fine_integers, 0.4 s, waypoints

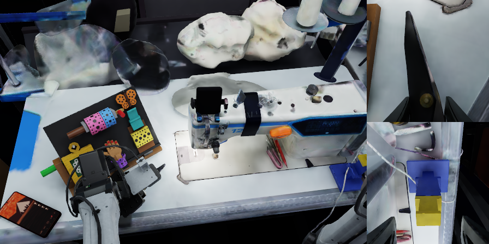R 219 -432 166, 1 -1 -100, -100 2 -1, 60. L 237 187 65, 43 -38 -82, -83 -51 -20, 31. Camera -95 109 820, 58 -7 -81, -13 -99 0
21932,-43180,16586,22034,-22376,188,5979,23673,18694,6480,24886,-14881,8874,3055

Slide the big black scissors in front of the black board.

21930,-43178,16583,22040,-22383,159,6048,24359,21527,5712,21942,-12853,9828,1226
